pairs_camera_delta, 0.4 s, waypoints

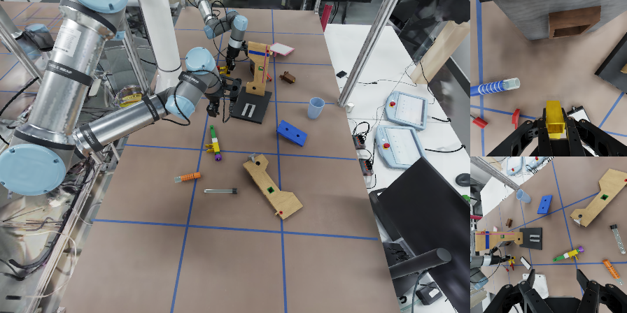R -59 -213 963, 13 16 98, -25 96 -12, 88. L -46 -547 1544, -26 60 76, 21 80 -56, 33. Camera 1008, 0 -58 -82

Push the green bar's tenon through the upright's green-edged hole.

R: position x=+0 y=+0 z=+0 | L: position x=+1 y=-19 z=-26 rotation rx=-0.1 ry=+0.1 rz=+0.0 grip=-33
